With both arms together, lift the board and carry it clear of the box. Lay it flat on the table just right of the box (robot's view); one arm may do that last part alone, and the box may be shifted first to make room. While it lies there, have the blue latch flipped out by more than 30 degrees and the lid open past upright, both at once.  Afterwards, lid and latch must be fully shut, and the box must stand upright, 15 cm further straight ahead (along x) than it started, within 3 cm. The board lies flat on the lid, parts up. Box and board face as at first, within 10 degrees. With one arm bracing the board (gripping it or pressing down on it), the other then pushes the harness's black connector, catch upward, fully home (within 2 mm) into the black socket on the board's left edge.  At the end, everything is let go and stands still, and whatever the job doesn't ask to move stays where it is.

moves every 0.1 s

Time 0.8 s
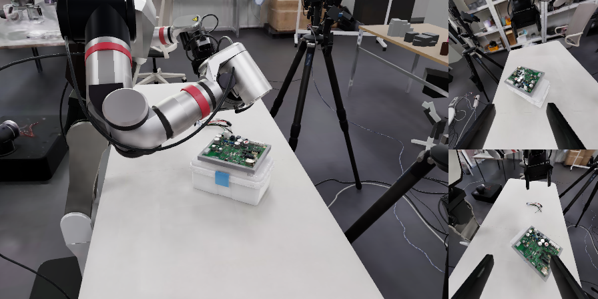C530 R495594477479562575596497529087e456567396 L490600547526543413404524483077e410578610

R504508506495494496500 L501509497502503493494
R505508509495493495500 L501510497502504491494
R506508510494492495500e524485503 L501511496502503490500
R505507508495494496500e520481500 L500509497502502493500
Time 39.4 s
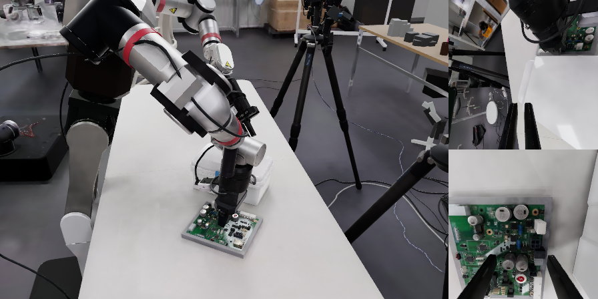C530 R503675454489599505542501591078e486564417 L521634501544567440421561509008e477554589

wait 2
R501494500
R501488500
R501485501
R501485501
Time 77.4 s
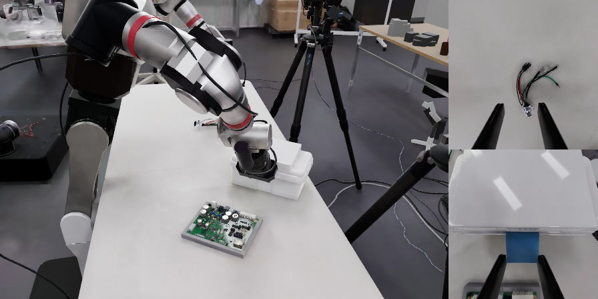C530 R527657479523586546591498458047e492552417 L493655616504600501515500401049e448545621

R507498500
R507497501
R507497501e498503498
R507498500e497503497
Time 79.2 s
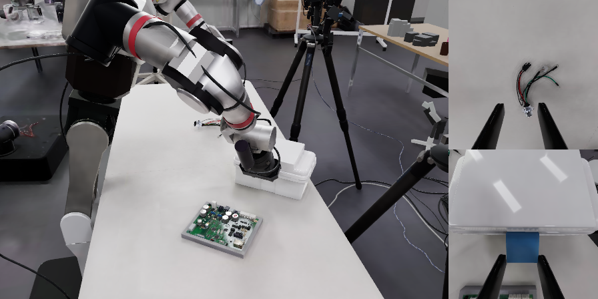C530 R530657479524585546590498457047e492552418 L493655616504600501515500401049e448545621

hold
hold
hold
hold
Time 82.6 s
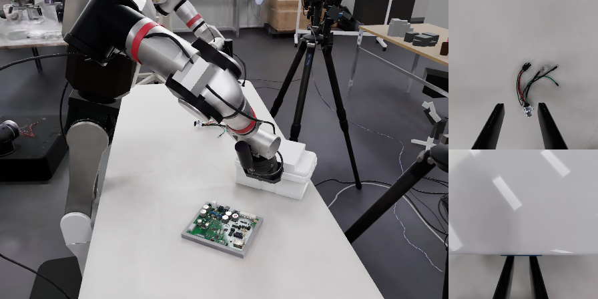C530 R532663483522586545590500457021e492559423 L493655616504600501515500401049e448545621

R494498490499499500521
R494496489500499500521
R495496487500500500513
R495496488
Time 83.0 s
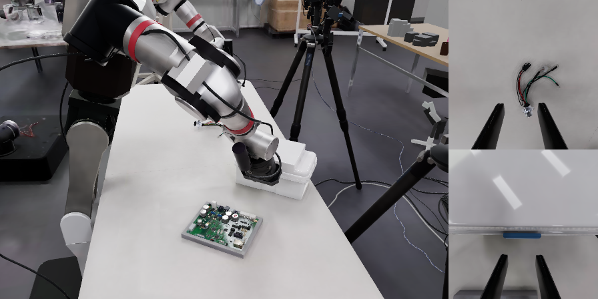C530 R530661479522587545590500457041e491557419 L493655616504600501515500401049e448545621

R494497490
R495497491
R496498493
R497498493500500500524
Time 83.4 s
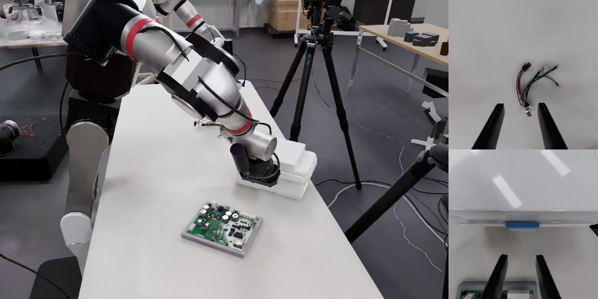C530 R529660476522587545590500457042e490555416 L493655616504600501515500401049e448545621

R496499493500500500524
R496499492500500500514
R496498494
R497498494
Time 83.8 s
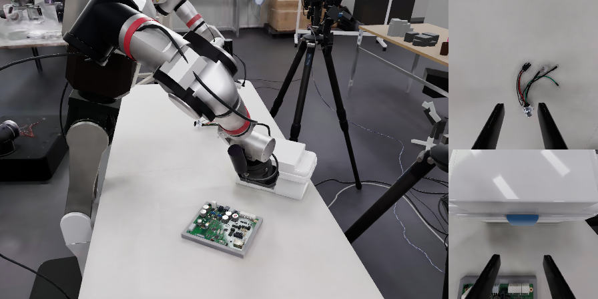C530 R527659473522586545590500457065e489554414 L493655616504600501515500401049e448545621

R497499495
R497500495e495501494
R497499496e495502495
R499499496
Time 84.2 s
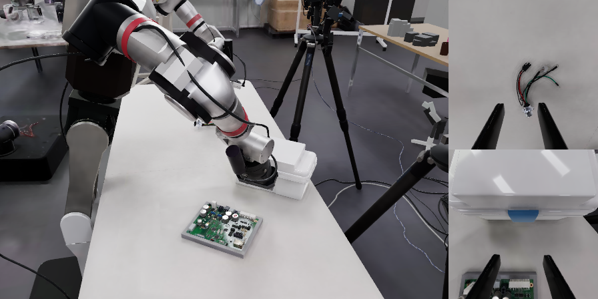C530 R526658471522586545590500457065e487554412 L493655616504600501515500401049e448545621

R499499497
R498499497
R498499497
R499499497
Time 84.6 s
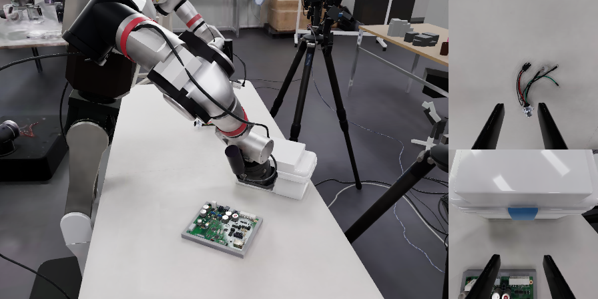C530 R526658470522586545590500457065e487553411 L493655616504600501515500401049e448545621

R499500497
R498500498
R498500497
R498499497
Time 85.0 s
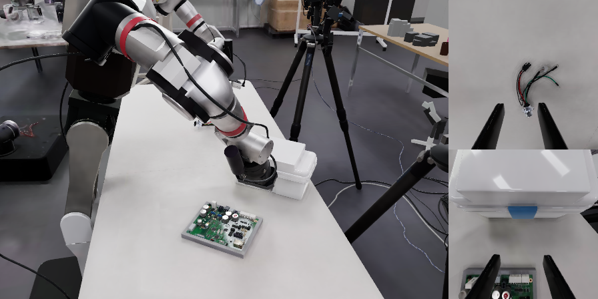C530 R526657469522586545590500457065e487552410 L493655616504600501515500401049e448545621

R498500497
R498500497
R498500497
R498499497
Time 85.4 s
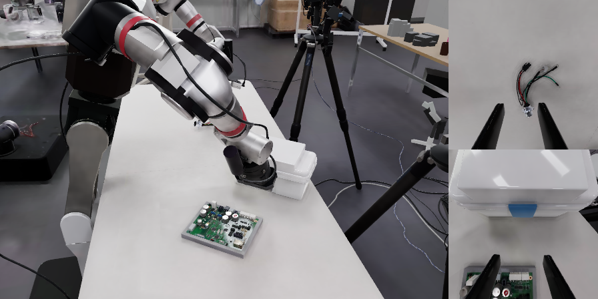C530 R525657468522586545590500457065e486552409 L493655616504600501515500401049e448545621

R499500498
hold
hold
hold
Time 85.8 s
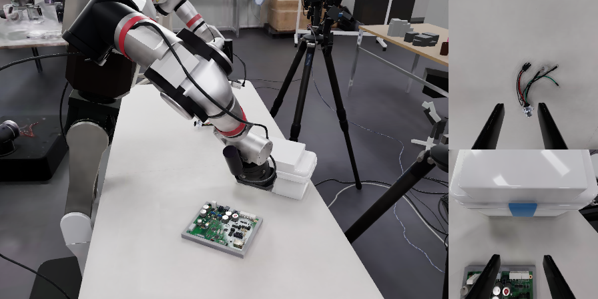C530 R525657468522586545590500457065e486552409 L493655616504600501515500401049e448545621

hold
R502502505499500500485
R505504511500500500485
R507505515500499500491
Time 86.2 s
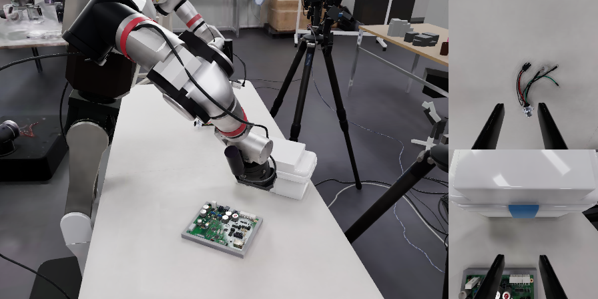C530 R526659470522587545590500457052e487553411 L493655616504600501515500401049e448545621

R507504512
R506504512500500500484
R507504513500500500484
R507503514501500500490
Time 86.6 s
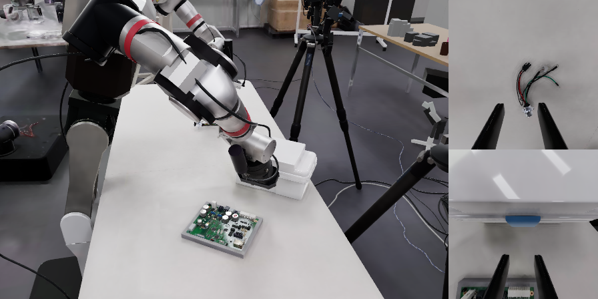C530 R528661475521587545590500457036e489556416 L493655616504600501515500401049e448545621

R507503513
R507503512500500499485
R507503513500500499485
R507504514500499500491
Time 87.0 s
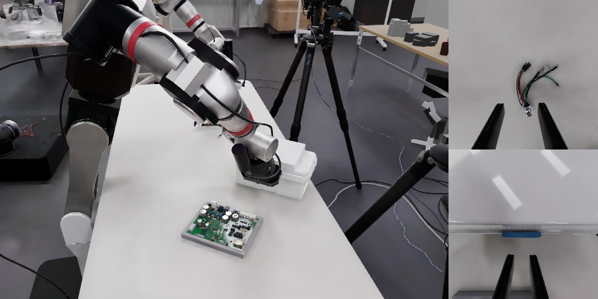C530 R530663479522587545590500457021e490558419 L493655616504600501515500401049e448545621

R506504512
R506501510
R505500508
R505499509
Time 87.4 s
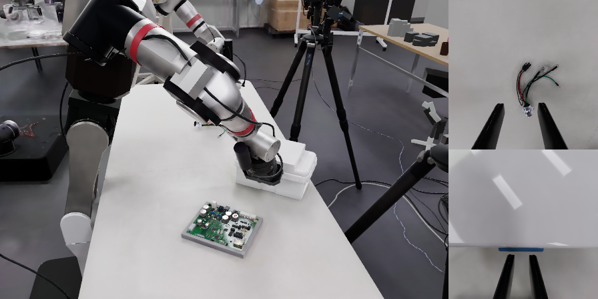C530 R532664483521587545590500457020e491561423 L493655616504600501515500401049e448545621

R505499510
R504499509
R504499509
R503499506
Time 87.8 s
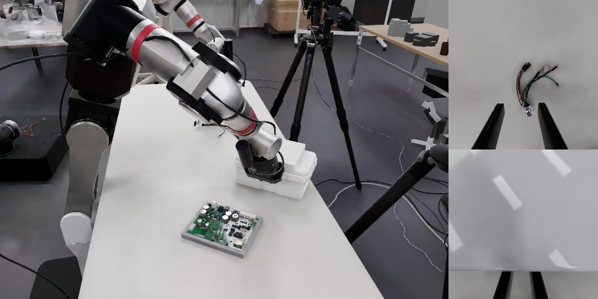C530 R533664485521587545590500457020e492561425 L493655616504600501515500401049e448545621

R502499504
R499497498
R497496492
R496497489
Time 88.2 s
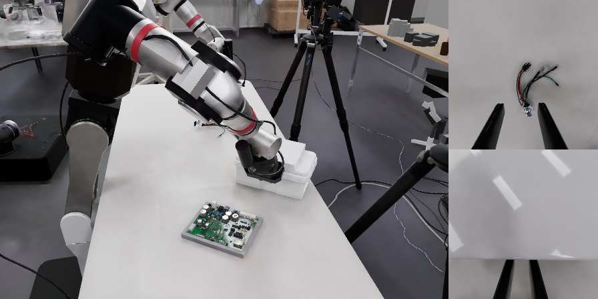C530 R533663484521587545590500457020e491560423 L493655616504600501515500401049e448545621

R495497488500500500520
R494496488500500500520e494497486
R494496487500500500511e493497486
R494496489
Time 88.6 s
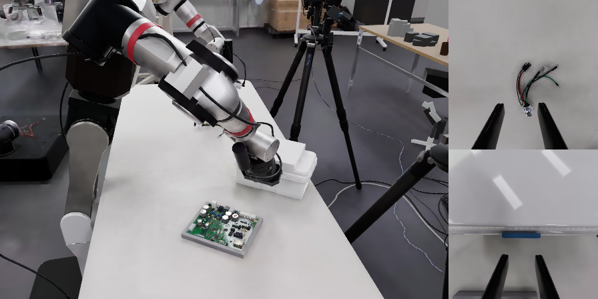C530 R530662479521587545590500457039e489559418 L493655616504600501515500401049e448545621

R495496489
R495496491
R497498494
R497498495499500500527
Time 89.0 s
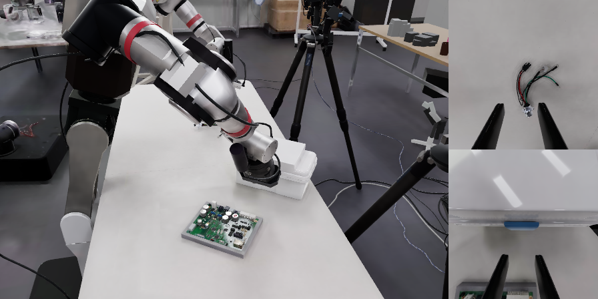C530 R529660476521587545590500457045e488557415 L493655616504600501515500401049e448545621

R497497493500500500527
R497497493500500499516
R498497494
R496498495
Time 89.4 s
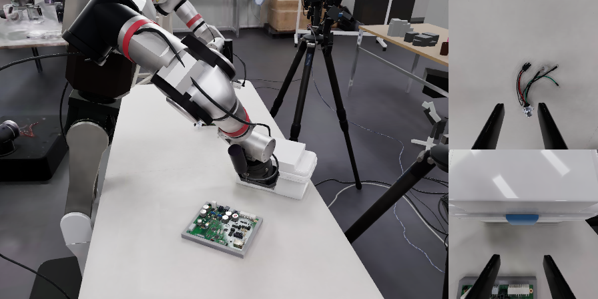C530 R528659473522587545590499457066e488555413 L493655616504600501515500401049e448545621

R498498494
R497499495
R498498495
R498498496
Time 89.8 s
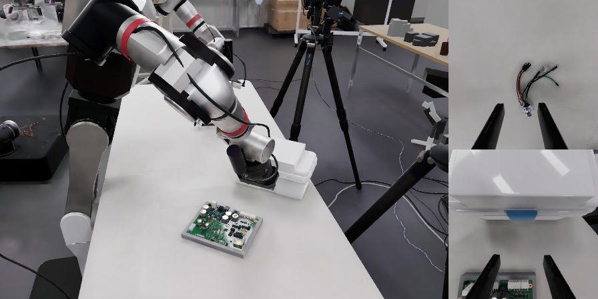C530 R527658471522587545590499457066e487554412 L493655616504600501515500401049e448545621

R498499496
R498499497
R498499497
R498499497
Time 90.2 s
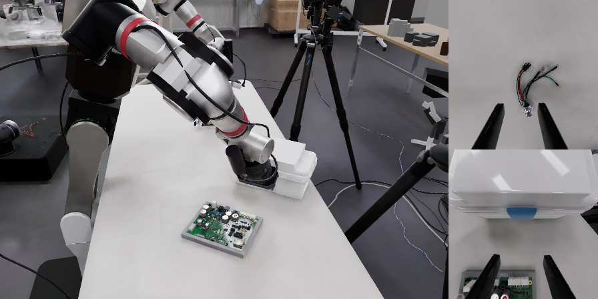C530 R526658470522587545590499457066e487553411 L493655616504600501515500401049e448545621

R498499497
R499499497
R499500497
R498500497
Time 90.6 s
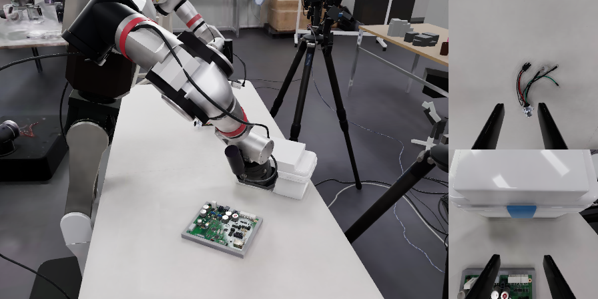C530 R526658469522587545590499457066e486553410 L493655616504600501515500401049e448545621

R498499497
R498499498
R499499498
R499499497
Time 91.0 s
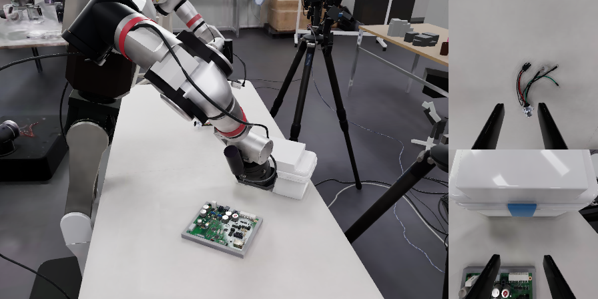C530 R525657468522587545590499457066e486553409 L493655616504600501515500401049e448545621

R499499497
Re496502497
Re497503497
hold
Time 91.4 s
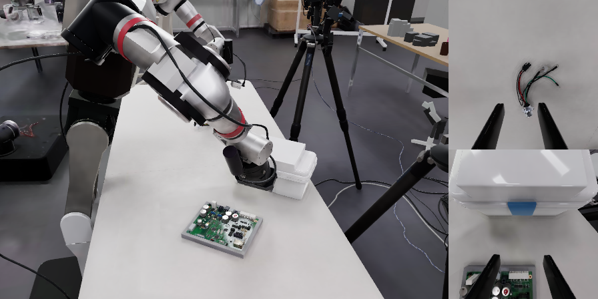C530 R525657468522587545590500457066e485553409 L493655616504600501515500401049e448545621

hold
hold
R496500498496492499500
R492499496493485498500
R492498495492484497500
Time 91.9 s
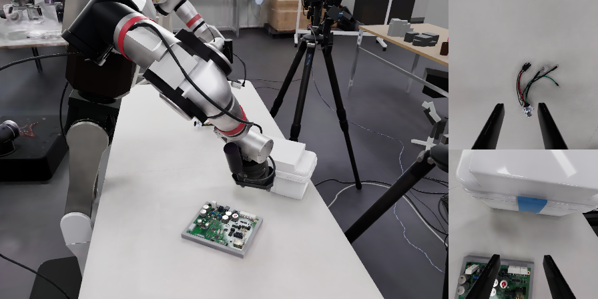C530 R523657466518589542595495470066e486551409 L493655616504600501515500401049e448545621

R492499495492484497500
R492499495492483497505
R492499495492483497505
R492499495492483497505
